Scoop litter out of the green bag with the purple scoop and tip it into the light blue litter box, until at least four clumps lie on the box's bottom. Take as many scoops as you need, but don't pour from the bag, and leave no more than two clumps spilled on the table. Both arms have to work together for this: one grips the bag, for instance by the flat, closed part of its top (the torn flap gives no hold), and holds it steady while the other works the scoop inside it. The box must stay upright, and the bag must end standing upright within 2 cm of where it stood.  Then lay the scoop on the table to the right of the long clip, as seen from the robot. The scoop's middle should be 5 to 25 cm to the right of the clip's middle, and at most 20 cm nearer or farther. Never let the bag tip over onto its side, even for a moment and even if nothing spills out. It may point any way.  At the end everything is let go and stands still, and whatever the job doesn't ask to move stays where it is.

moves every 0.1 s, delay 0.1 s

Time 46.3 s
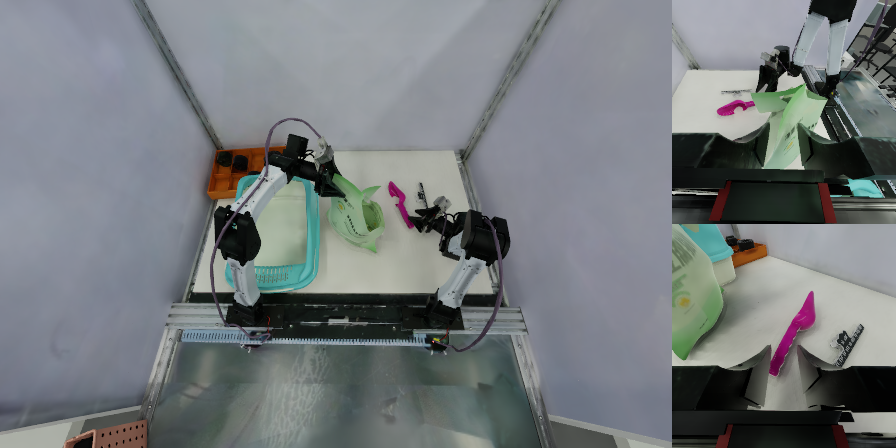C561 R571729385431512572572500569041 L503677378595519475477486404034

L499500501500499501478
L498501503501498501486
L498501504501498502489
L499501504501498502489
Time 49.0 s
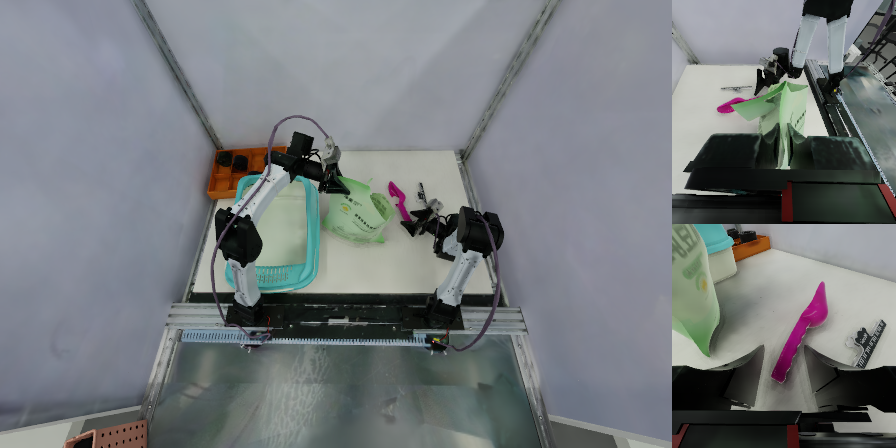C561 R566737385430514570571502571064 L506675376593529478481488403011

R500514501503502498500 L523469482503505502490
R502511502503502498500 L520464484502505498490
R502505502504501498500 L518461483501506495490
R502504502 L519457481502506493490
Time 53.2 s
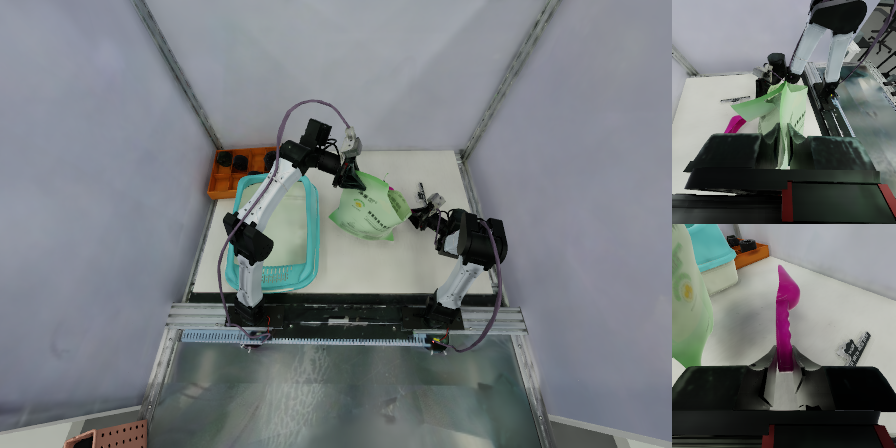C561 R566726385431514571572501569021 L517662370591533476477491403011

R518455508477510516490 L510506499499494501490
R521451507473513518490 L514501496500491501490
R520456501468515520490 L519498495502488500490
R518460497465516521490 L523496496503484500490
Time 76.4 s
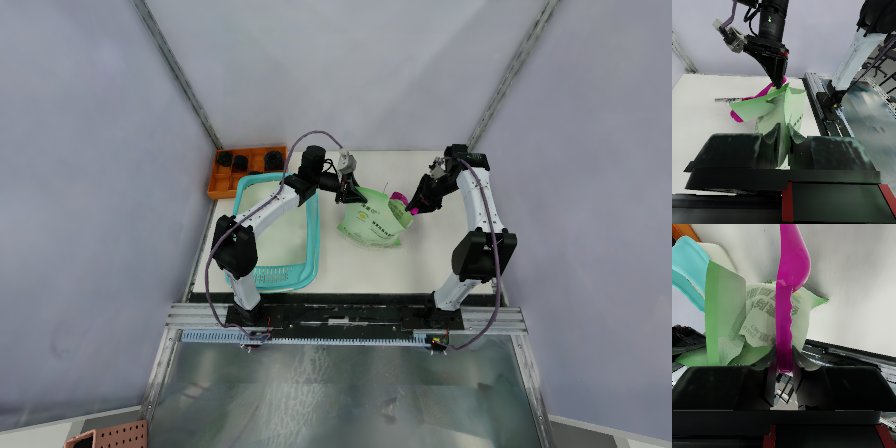C561 R556689364449585512581552472020 L519676368596520482484486402011

R476496465483492509490 L502501503
R476496465483492509490 L502501504
R476496465483492509490 L502501504
R476496465483492509490 L502501503
R500500500500500500490 L502501504
L502501503
L502501504
R498500496 L501501503
R498500494 L501501502503499499490
R498500494497499500490 L501501502503499499490
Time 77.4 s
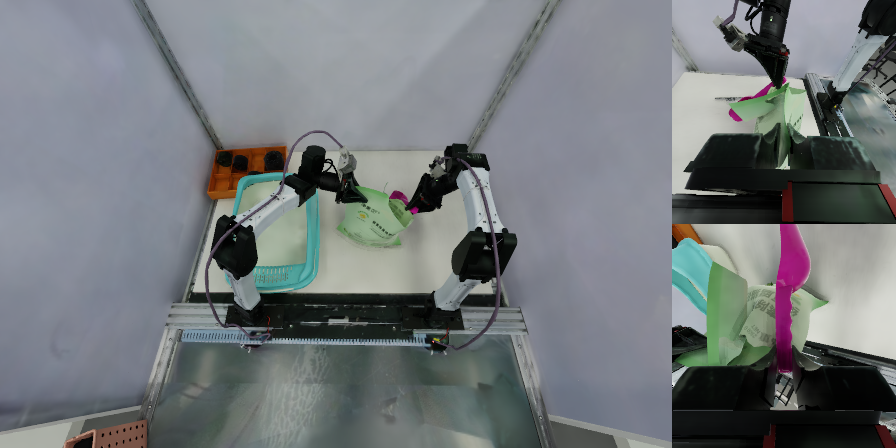C561 R556689365449585513581552473020 L519676368596520483486484402011

R498500494497499500490 L501501502503499499490
R500499495497500501490 L501501502503499499490
R503498496497500501490 L501501502503500500490
R510494500497500501490 L501501502503500500490
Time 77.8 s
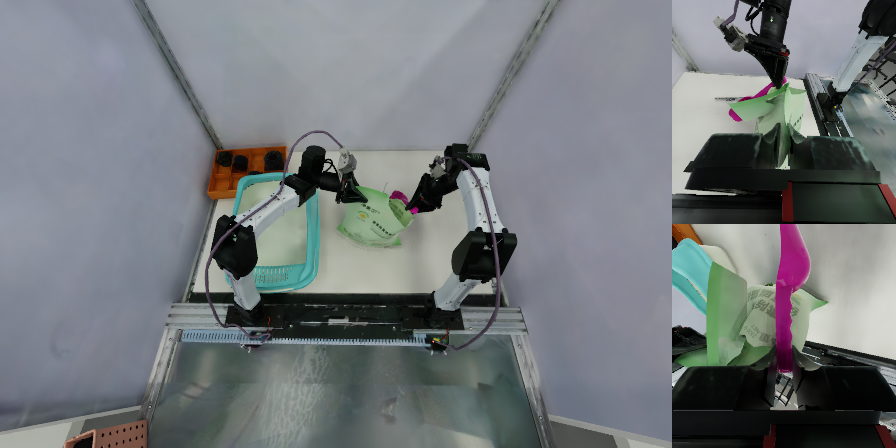C561 R556689365450585513581552473020 L519676369597520483486484402011

R517491505497500501490 L501501502503500500490
R525491512500498501490 L501501502503500500490
R531492519506495501490 L501501502503499500490
R526506526516488502490 L501501502503499500490
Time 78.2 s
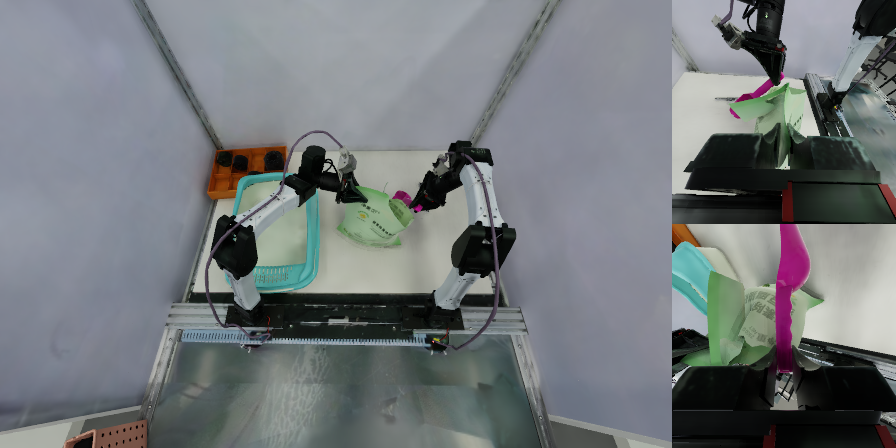C561 R561688367450586510581551470020 L519676369597520483486484402011

R518519533526480502490 L501501502503500500490
R505533539534475501490 L501501502503500500490
R497542546540472500490 L501501502503500500490
R491544550544473499490 L501501502503500500490
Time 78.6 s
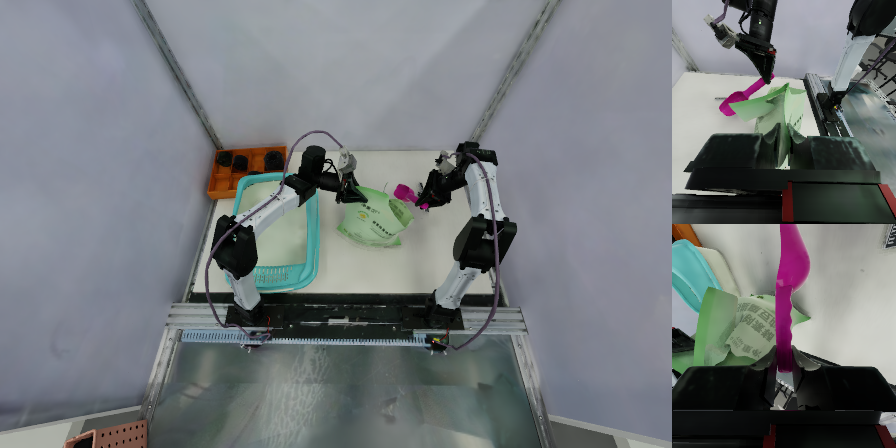C561 R567696373448584516583554490020 L519676369597520483486484402011

R487539554547474497490 L501501502503500500490
R483532556549475496490 L501501502503500500490
R482525557551477495490 L501501502503500500490
R483519558551479494490 L501501502503500500490
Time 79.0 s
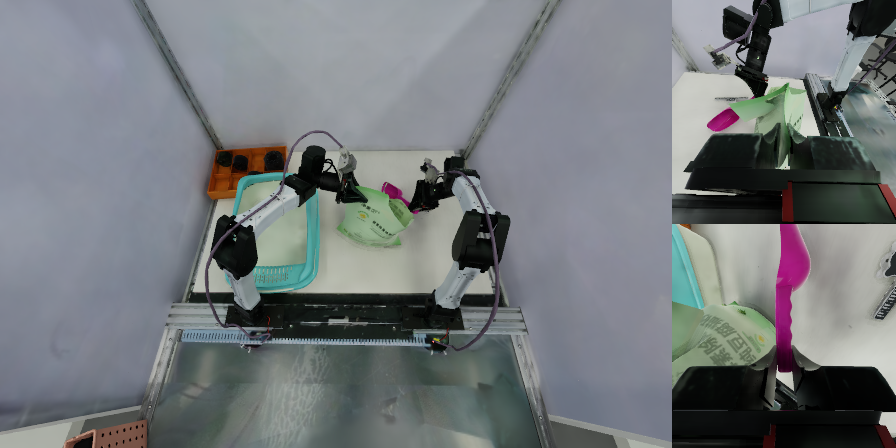C561 R564716382445579528583550524020 L519676369597520483486484402011

R483515557551481493490 L501501502503500500490
R483513555549483493490 L501501502503500500490
R483514551547485493490 L501501502503500500490
R488518541536489495490 L501501502503500500490
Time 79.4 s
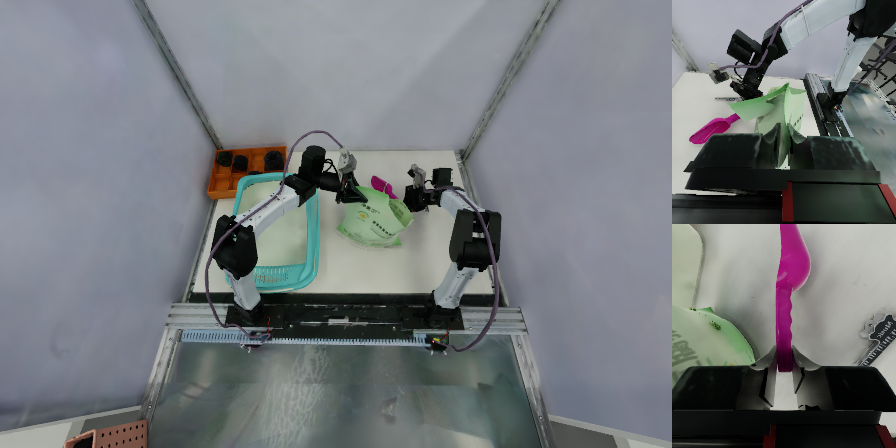C561 R560728391444570545580530552020 L519676369597520483486484402011

R493521532526493497490 L501501502503500500490
R498516524518496499490 L501501502503500500490
R501513518513497500490 L501501502503500500490
R500509514511498501490 L501501502503500500490
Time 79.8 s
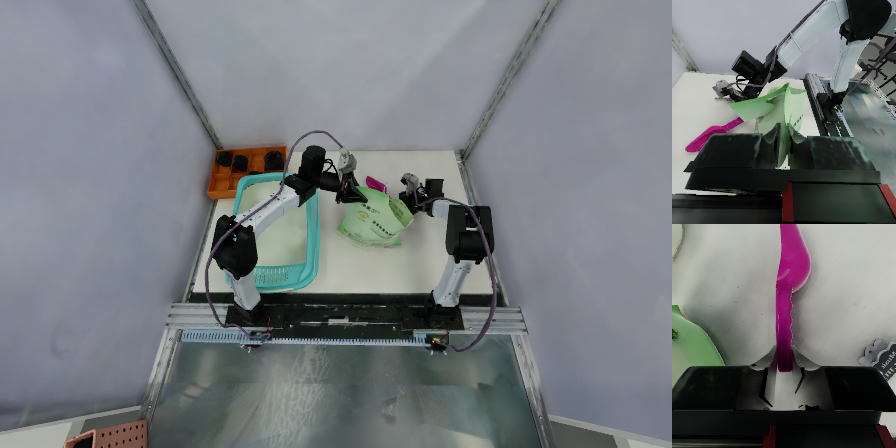C561 R558739396444564552578519560020 L519676369597520483486484402011

R500507513510498501490 L501501502503500500490
R500507509508498500490 L501501502503500500490
R501507507506498500490 L501501502503500500490
R502507504504499500490 L501501502503500500490
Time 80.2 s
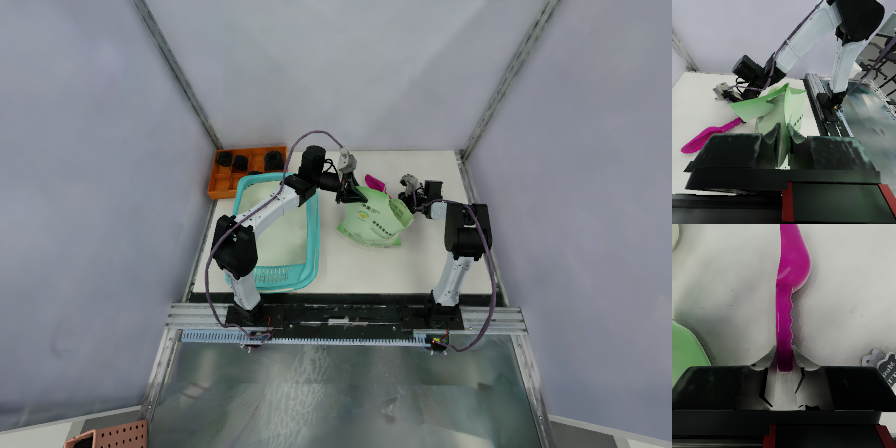C561 R558741399443560556577515562020 L519676369597520483486484402011

R502507501 L501501502503500500490
R502507500502499499522 L501501502503500500490
R502507499501499499522 L501501502503500500490
R502507499501499499520 L501501502503500500490
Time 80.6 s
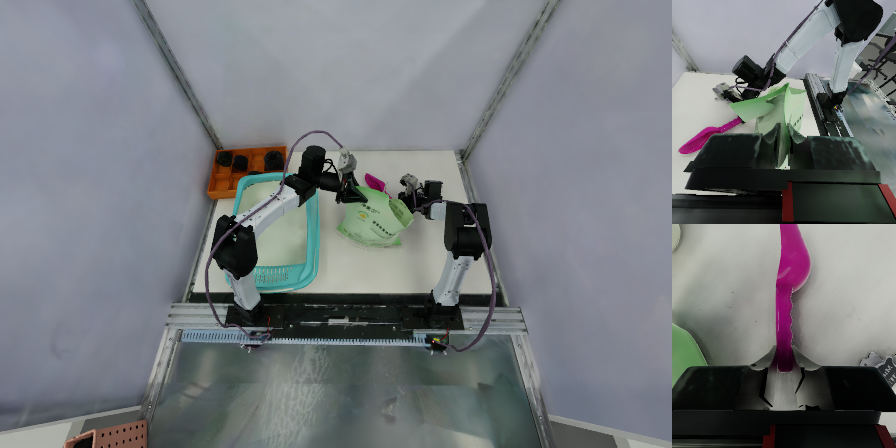C561 R557741400442558557576514563029 L519676369597520483486484402011

R504509499 L501501502503500500490
R504509498 L501501502503500500490
R503509497 L501501502503500500490
R502508496497501499500 L501501502503500500490
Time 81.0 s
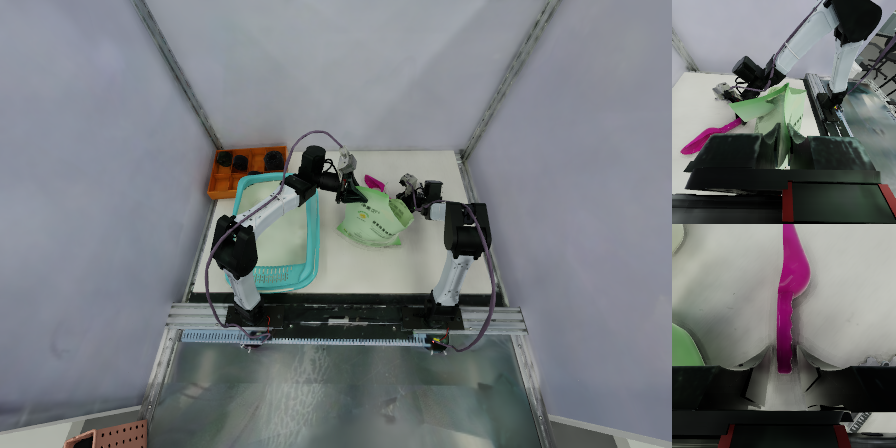C561 R557740401441557558575512565040 L519676369597520483486484402011

R502507496498502500500 L501501502503500500490
R501506496500502501500 L501501502503500500490
R501503498505503504500 L501501502503500500490
R500500498508503506500 L501501502503500500490
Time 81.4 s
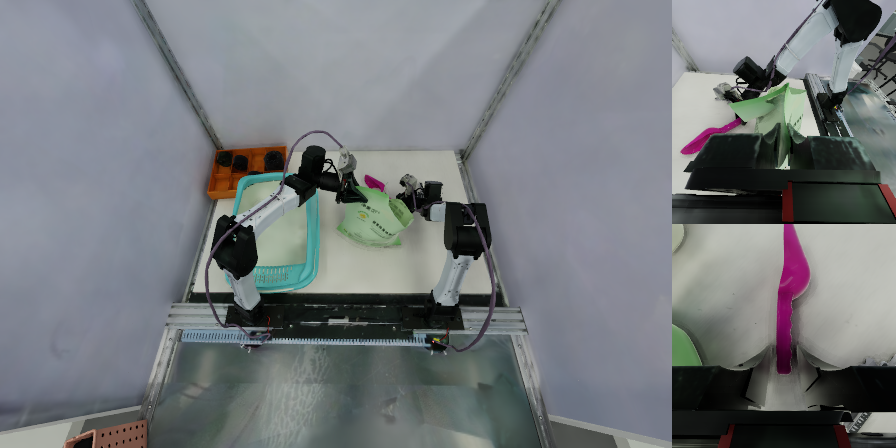C561 R557741401441555559575509566040 L519676369597520483486484402011

R499499499510504509500 L501501502503500500490
R498498501511504510500 L501501502503500500490
R497498502512503512500 L501501502503499500490
R497497503513503512500 L501501502503500500490
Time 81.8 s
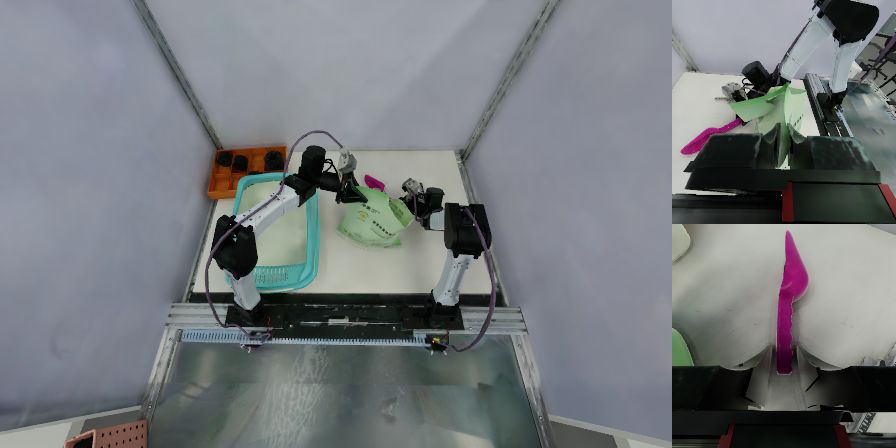C561 R557741401440543567576504565040 L519676369597520483486484402011

R496497503513503512500 L501501502503500500490
R496496503512503512500 L501501502503500500490
R496496502510502512500 L501501502503500500490
R496496502509502511500 L501501502503500500490
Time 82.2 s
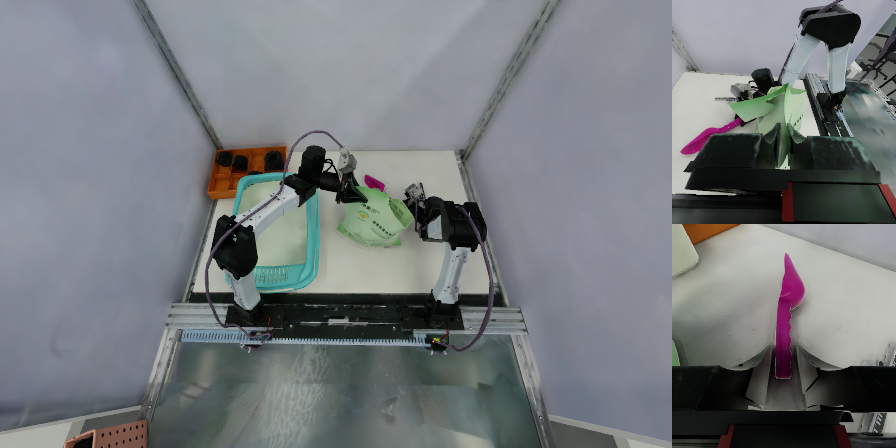C561 R556742403439526575577498564040 L519676369597520483486484402011

R497496500506501510500 L501501502503500500490
R497495500504501508500 L501501502503500500490
R498496500501500506500 L501501502503500500490
R497496500499500504500 L501501502503500500490
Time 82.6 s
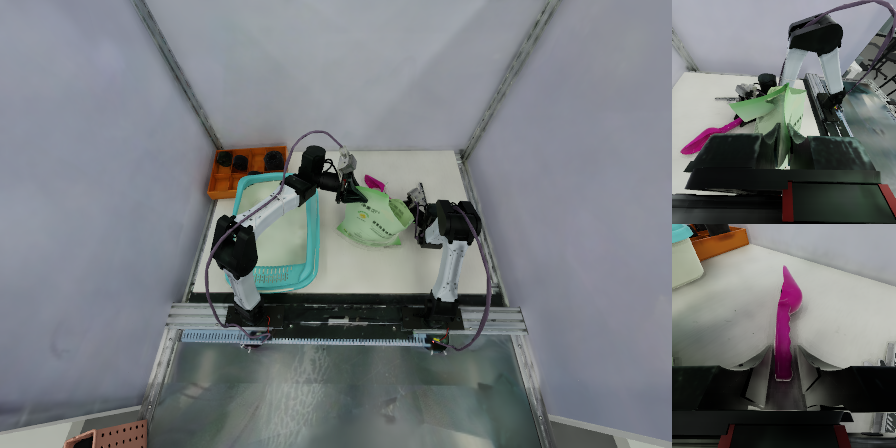C561 R556742403439515578578498562040 L519676369597520483486484402011

R498496500498500503500 L501501502503500500490
R498496500498499503500 L501501502503500500490
R499496500498500503500 L501501502503500500490
R499496500498500503500 L501501502503500500490
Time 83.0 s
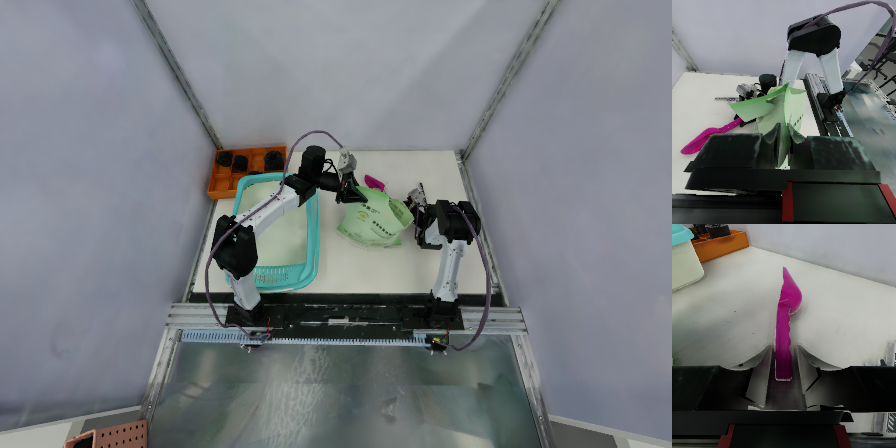C561 R556742403439514578579498562040 L519676369597520483486484402011

R498496500 L501501502503500500490
R498497500 L501501502503500500490
R499497500 L501501502503500500490
R499497500 L501501502503500500490
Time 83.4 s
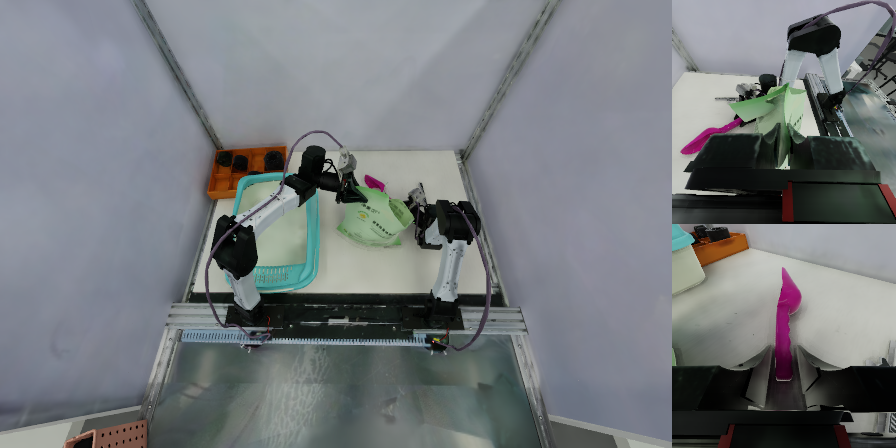C561 R556742403439514578579501561040 L519676369597520483486484402011

R499497500 L501501502503500500490
R499497500 L501501502503500500490
R499497501 L501501502503500500490
R499498501 L501501502503500500490
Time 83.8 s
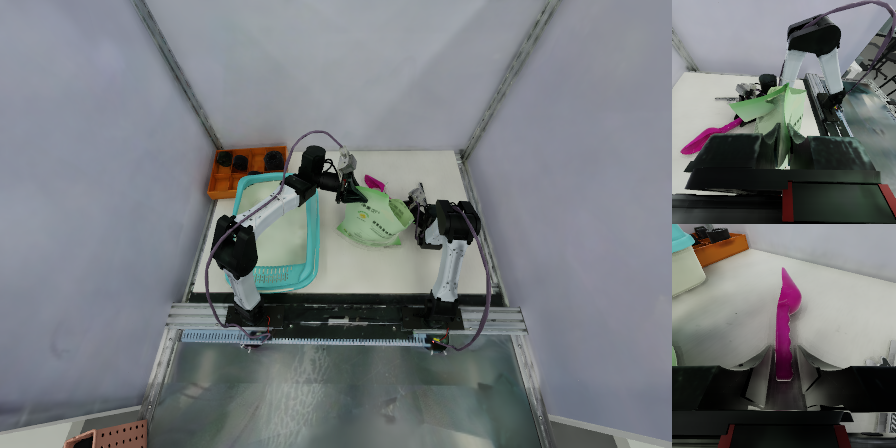C561 R556742403439514578579502561040 L519676369597520483486484402011

R499498501 L501501502503500500490
R499498501 L501501502503500500490
R499498501 L501501502503500500490
R499498501 L501501502503500500490
